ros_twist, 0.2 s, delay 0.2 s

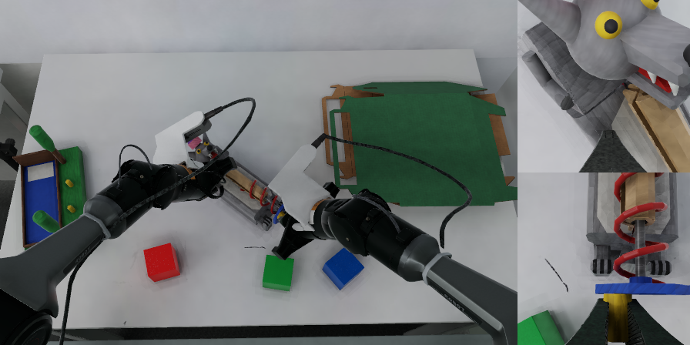R 259 -42 105, 30 38 -87, 78 -62 0, 13. L 336 90 82, 36 -30 -88, 30 -86 41, 0. Camera 4 -3 850, 42 1 -91, 0 -100 -1

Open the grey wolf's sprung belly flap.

right_twist: {linear: {x: 0.000, y: 0.000, z: 0.000}, angular: {x: 0.00, y: 0.00, z: 0.00}}
right_gripper: {position: 0.000}
left_twist: {linear: {x: 0.010, y: -0.017, z: 0.001}, angular: {x: 0.00, y: 0.00, z: 0.00}}
left_gripper: {position: 0.000}
